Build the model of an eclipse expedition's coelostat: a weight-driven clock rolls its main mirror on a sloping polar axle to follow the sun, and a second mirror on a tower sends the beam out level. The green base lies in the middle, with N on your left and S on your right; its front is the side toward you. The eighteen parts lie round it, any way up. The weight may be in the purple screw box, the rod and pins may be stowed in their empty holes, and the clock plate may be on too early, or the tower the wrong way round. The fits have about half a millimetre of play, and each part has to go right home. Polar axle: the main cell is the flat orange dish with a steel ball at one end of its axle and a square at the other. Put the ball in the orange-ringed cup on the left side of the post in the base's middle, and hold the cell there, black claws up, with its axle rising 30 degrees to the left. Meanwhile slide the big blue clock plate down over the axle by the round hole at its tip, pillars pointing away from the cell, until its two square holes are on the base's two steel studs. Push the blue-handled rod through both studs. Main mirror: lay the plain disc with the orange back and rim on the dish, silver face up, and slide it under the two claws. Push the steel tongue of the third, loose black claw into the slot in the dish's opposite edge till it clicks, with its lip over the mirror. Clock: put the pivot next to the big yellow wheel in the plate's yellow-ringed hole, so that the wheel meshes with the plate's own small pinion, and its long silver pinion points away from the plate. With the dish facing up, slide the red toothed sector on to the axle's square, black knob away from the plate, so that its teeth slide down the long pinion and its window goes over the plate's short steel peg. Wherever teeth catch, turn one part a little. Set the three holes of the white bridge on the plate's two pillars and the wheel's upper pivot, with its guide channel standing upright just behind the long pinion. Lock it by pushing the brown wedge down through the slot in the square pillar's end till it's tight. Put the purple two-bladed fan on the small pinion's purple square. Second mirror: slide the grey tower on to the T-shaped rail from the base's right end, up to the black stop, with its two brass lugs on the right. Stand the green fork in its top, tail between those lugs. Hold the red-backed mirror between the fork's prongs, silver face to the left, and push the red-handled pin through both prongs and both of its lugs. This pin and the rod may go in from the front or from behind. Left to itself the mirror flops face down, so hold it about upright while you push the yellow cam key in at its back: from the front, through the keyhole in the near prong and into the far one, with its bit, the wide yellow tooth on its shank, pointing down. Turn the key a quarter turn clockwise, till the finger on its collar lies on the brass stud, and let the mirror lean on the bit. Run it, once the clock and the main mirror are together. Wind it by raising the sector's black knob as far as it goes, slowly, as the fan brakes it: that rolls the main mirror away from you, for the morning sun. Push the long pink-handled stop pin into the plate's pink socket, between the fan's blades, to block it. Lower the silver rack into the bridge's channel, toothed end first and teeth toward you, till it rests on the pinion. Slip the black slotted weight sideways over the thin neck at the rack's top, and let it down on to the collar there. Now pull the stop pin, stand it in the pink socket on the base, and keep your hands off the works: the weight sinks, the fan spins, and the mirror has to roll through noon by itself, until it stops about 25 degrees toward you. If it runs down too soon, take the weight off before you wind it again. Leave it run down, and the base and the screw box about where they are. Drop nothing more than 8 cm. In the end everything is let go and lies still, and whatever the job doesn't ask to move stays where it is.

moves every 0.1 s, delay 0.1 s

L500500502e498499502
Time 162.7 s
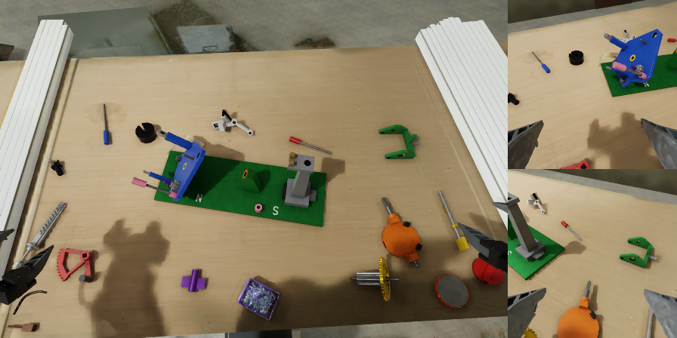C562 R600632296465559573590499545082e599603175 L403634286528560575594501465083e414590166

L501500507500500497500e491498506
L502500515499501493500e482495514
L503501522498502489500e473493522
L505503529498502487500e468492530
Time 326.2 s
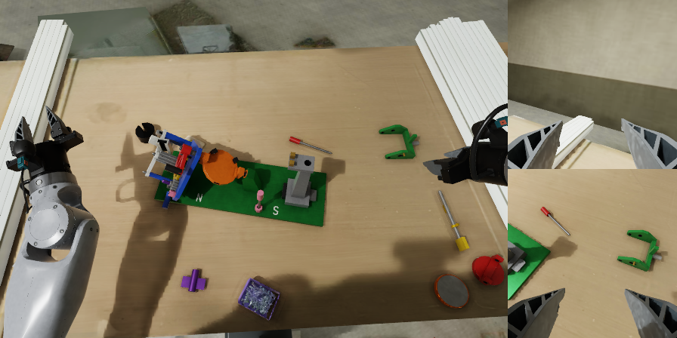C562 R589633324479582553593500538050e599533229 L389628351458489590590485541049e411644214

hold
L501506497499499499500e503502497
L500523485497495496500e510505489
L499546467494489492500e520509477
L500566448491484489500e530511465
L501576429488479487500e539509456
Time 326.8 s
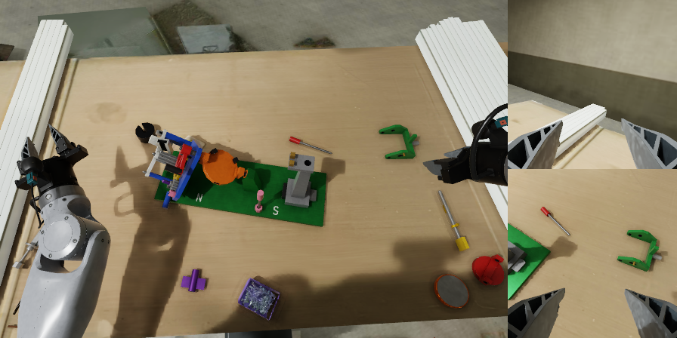C562 R589633324479582553593500538050e599533229 L388639342447497585584482552049e416646208

L501578409486475486500e546503449
L503573393485471485500e550495445
L505564381483469486500e552487446
L509549379484469489500e552480450
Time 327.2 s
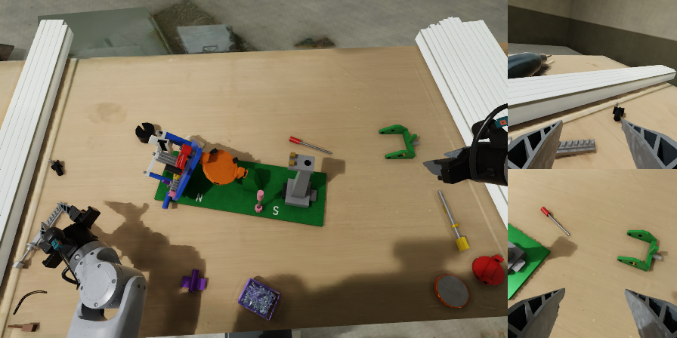C562 R589633324479582553593500538050e599533229 L387668303421524556553482583049e434646189

L512535383485470491500e548475456
L514522397486474493500e541475466
L512510419489480495500e532477475
L508504451494487497500e520485485
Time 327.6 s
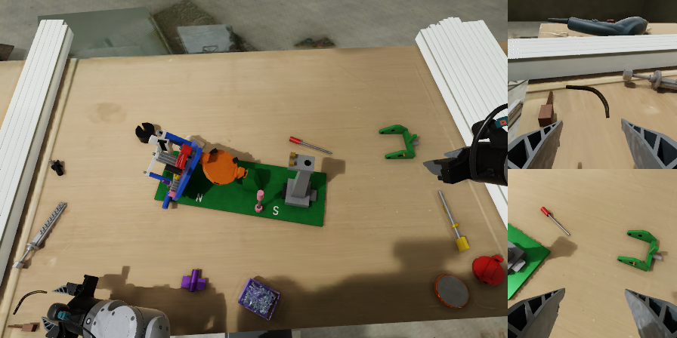C562 R589633324479582553593500538050e599533229 L390680260410541515515497599049e451638173

L504501480497495499500e508494495
L502500496
hold
hold
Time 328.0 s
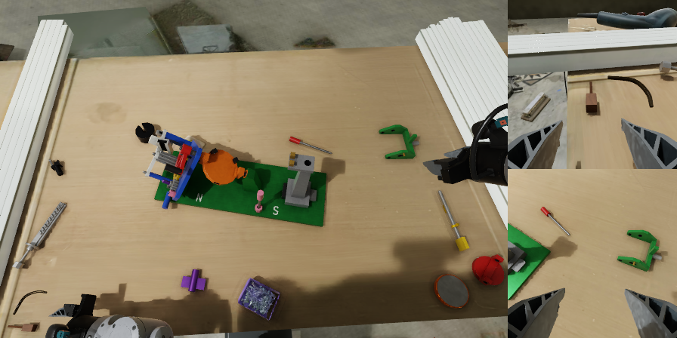C562 R589633324479582553593500538050e599533229 L392681251410543507508501600049e455635170

hold
L495503500500500500491
L489505501500500499491
L485506501500499500494e515505505
L485505502e519507506
L486507498
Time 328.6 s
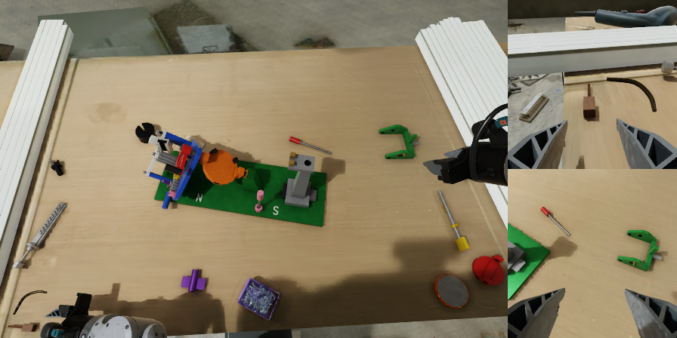C562 R589633324479582553593500538050e599533229 L388683252410543507508501600041e456636171

L485506500501500499500
L485506501
L487504501e505505506
L487505501e507507507
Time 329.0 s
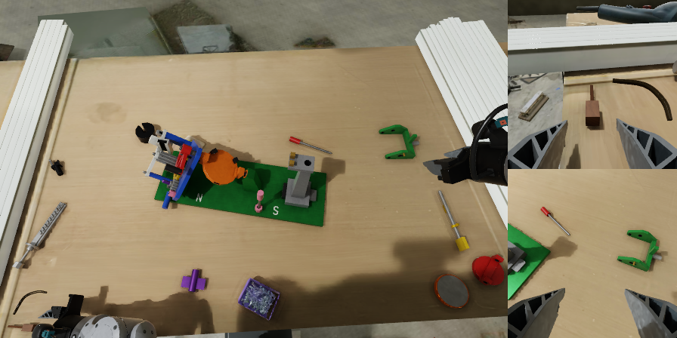C562 R589633324479582553593500538050e599533229 L383686252410544507508500600041e458637172

L487506500
L490504500
L490504501
L488505501
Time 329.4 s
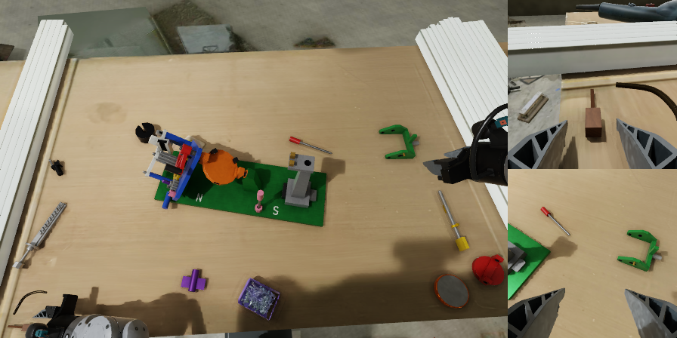C562 R589633324479582553593500538050e599533229 L379688252410544507508500600041e459639174

L490503501
L495500501500499500460
L498500501500500500460
L499500501500500500473
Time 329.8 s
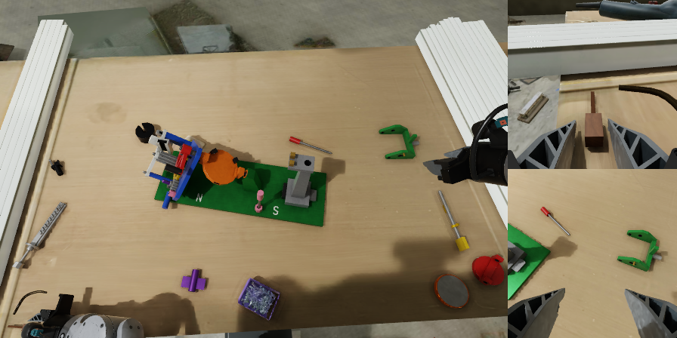C562 R589633324479582553593500538050e599533229 L376689252410544506507501600020e457640175

L499500500500500500487
L499500500500500500487
L499500500500500500487
L499489500
L499477500
L498470501
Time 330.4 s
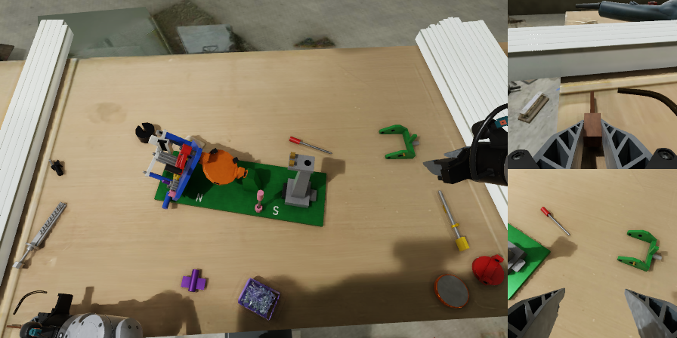C562 R589633324479582553593500538050e599533229 L376686252411545506507501600013e457640174

L499471501
L499482501
L499493500
hold
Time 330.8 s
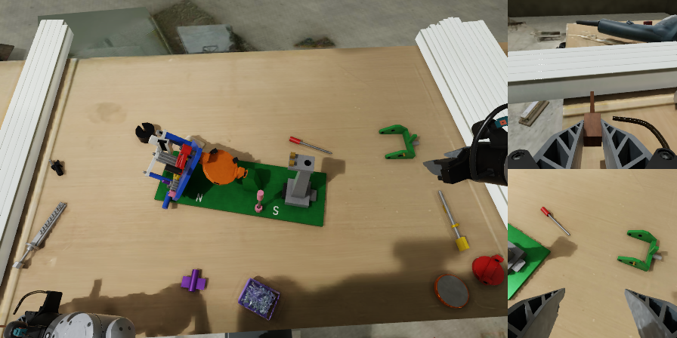C562 R589633324479582553593500538050e599533229 L376678252411544506508501600013e457639173

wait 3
L498498502500500501490e498501501
L495495506499502504490e494502501
L491490513498505507490e487503503
L488484521498507511490e480503504
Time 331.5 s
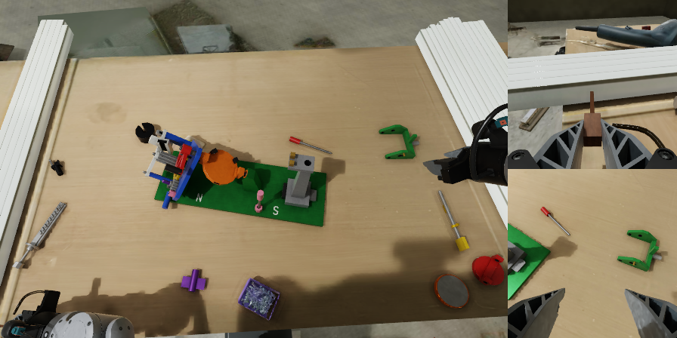C562 R589633324479582553593500538050e599533229 L375676253409541507509502600013e455639174

L485477528497509515490e472504507
L485471535496511518490e466504509
L485464542496513522490e461503512
L487457549496514525490e457502516
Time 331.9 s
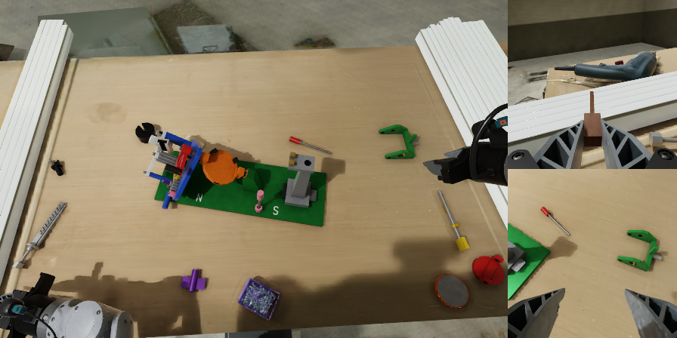C562 R589633324479582553593500538050e599533229 L369665265404519518521511597013e444640176

L492450555496516529490e453500519
L499443559496517533490e450496522
L509439562496519535490e448491526
L519436564497520538490e447486529
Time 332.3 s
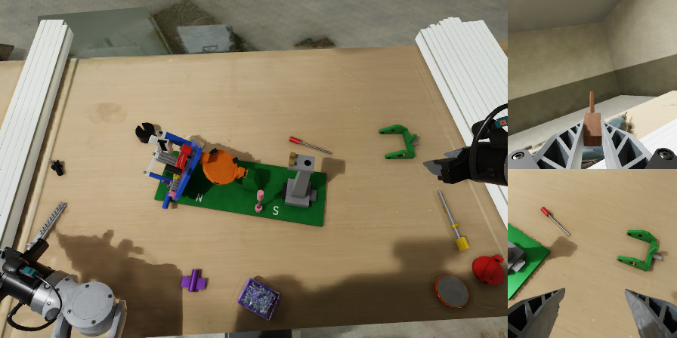C562 R589633324479582553593500538050e599533229 L367643286411480540533529590013e425639184

L530436563497520541490e447481533
L541438560498520543490e449476536
L552442556498521545490e452470538
L559451550498522547490e456464539
